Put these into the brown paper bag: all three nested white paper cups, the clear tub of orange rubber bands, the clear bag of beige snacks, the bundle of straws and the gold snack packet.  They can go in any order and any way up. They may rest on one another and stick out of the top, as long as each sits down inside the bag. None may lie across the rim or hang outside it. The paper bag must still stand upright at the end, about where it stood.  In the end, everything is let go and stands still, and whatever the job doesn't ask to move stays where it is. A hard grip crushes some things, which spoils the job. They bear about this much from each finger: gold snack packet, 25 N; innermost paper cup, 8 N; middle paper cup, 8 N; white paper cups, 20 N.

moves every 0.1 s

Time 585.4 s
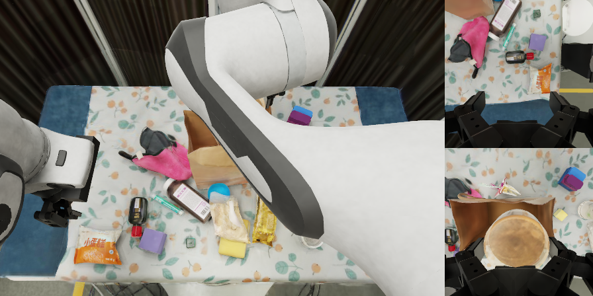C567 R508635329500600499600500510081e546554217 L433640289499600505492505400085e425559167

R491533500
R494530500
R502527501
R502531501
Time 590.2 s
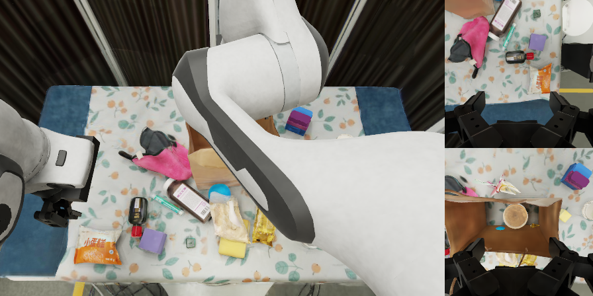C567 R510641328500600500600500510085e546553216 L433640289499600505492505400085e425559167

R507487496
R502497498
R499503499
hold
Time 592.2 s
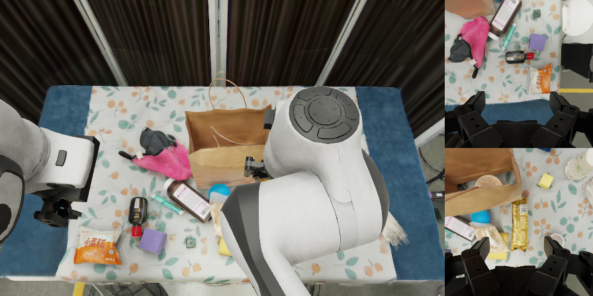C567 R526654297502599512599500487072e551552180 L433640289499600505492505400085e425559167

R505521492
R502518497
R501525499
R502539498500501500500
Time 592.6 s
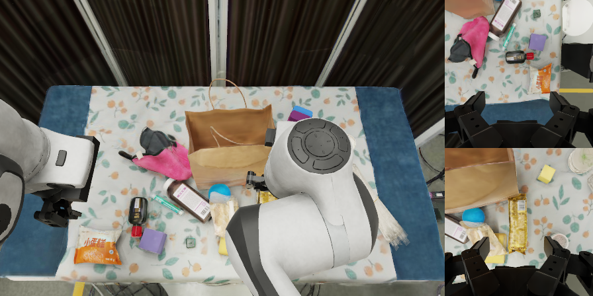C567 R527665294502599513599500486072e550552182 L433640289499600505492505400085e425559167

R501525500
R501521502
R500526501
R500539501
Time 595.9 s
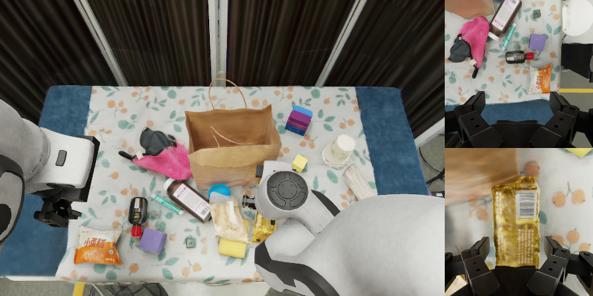C567 R527711296502599514599500486072e548558230 L433640289499600505492505400085e425559167

R500504501500500500477
R500501501500500500477
R500500500500500500480
R500500500500500500489
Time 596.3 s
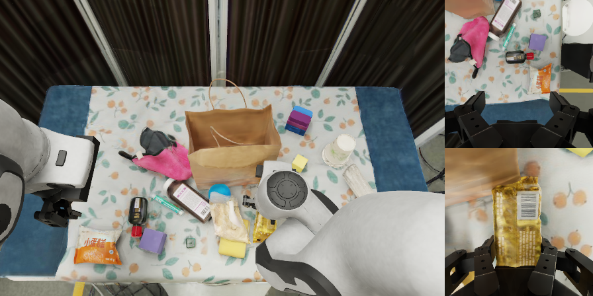C567 R527712297502599514599500486050e548559231 L433640289499600505492505400085e425559167

hold
hold
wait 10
R503488492 L509495505500499500491
R506476483 L517489510500498500491
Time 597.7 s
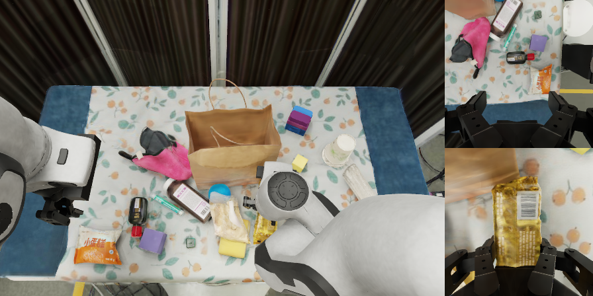C567 R527710294502599513599500486049e548558228 L435638290499600505493505400079e425559168

R506472483 L518489510499498500494
R504469491498502503500 L516491509499498500500
R502469496494504506500 L515491509499497499500
R504463497493505507500e497491453 L518489510
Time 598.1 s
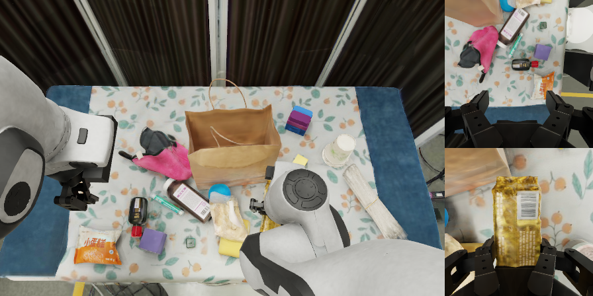C567 R530699290498600509598503482049e548553213 L442634294499600505496505400076e426557173

R503456498491506508500e501493453 L520488511499498500500
R501459501490507509500 L521488512499497500500
R502473506492505507500 L517490509
R503473506493505507500 L516490509499497500500
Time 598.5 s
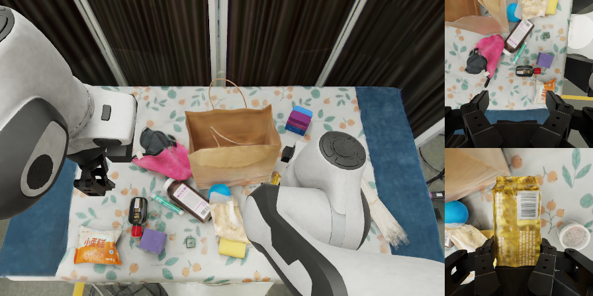C567 R531685290487599496595512472049e549551200 L449629299499600504500504400076e427554179

R502468503491507508500 L519488510500496499500
R502468504493505507500 L518490509
R503468505493505507500 L517490510499498500500
R502469503491507508500 L517489511499497500500
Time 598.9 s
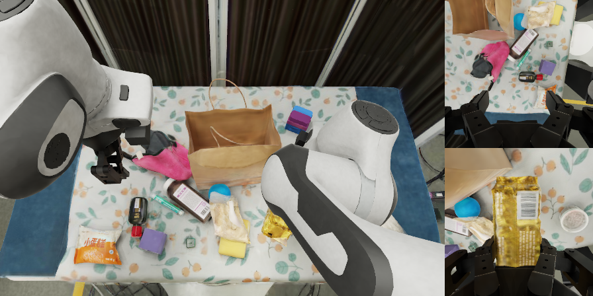C567 R531674291475596486590518461049e550551198 L457625303499600504504504400076e429553183

R503470504492505507500 L518489510
R505468506493505506500 L518489509499498500500
R501469502491507507500 L518489510499497500500
R502470504493506507500 L517490510
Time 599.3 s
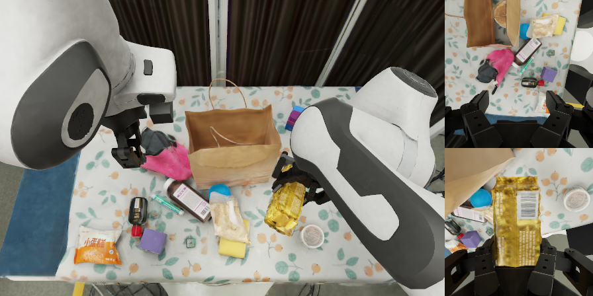C567 R532661292463590478584523451049e552551199 L465620307499600503507503400076e430552190

R505469506492505507500 L518490509499498500500
R503469503490506507500 L517489510499497500500
R503471505492505506500 L516489509
R503469507493506507500 L519489511499497500500
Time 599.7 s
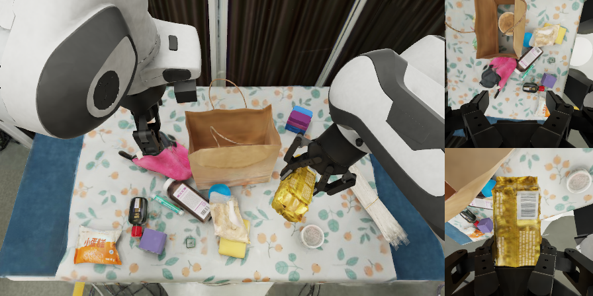C567 R534650294451582471577525441049e553551202 L472616311499600503510503401076e432551196

R499467505490508509500 L520487513499496500500
R501474506493505506500 L516489509
R500476509492506506500 L516489510499498500500
R492476509489508508500 L519488512500497500500
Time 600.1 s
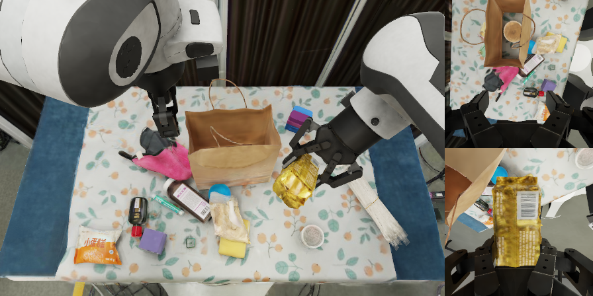C567 R532640296439572467567525430049e555551207 L479612315500600502514502401076e433551203

R489472516488509511500 L527483515499497500500
R489475519488509510500 L527484515499496501500
R481481520487508511500 L524484516499496500500
R479485522488508511500 L525484515499497500500
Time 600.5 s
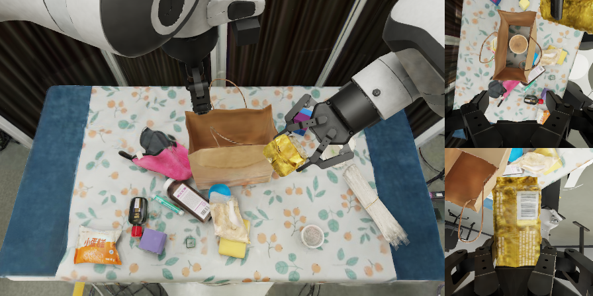C567 R525631304423553464553521418049e557554218 L491605321500600501519501402076e436552214

R478490525488509510500 L524484514499497501500
R476492524489508509500 L523485514499497501500
R482494516493505506500 L516490509
R482495517493505506500 L513491509499498500500
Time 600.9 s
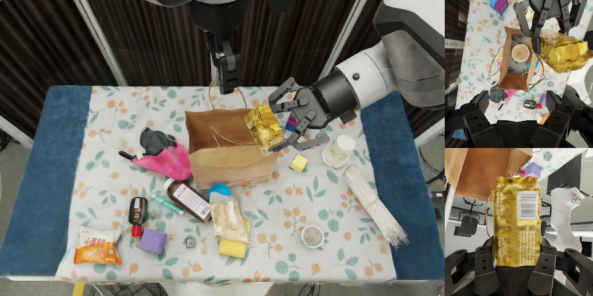C567 R517630313414538466541514410049e557557228 L499600326500600500522500403076e439554224

R479494521491507507500 L513490509500497500500
R481496519493505506500 L513491508
R484498516494504505500 L506496503
R486494514494505505500
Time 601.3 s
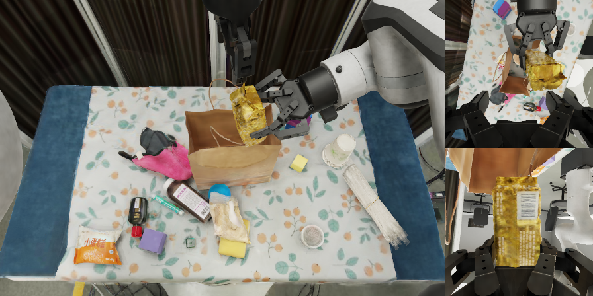C567 R509630320408526470533508406049e557560234 L503598328500600500524500403076e440556229

R486494514494505505500
R488497512495503504500
R492496509497502503500
R495495506498501502500
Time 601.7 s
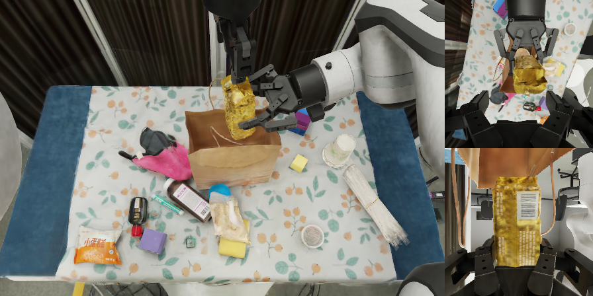C567 R504629325405519473528503404049e557562237 L503598328500600500524500403076e440555229

R495495505498501501500
R495496505498501502500
R495496506498502502500
R495497505498502502500
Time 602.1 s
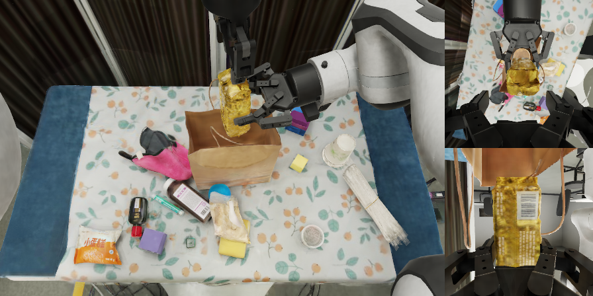C567 R502629327404515475525501403049e557563239 L503598328500600500524500403076e440555229

R495496505498501501500
R496496503
R498496502
R500496500
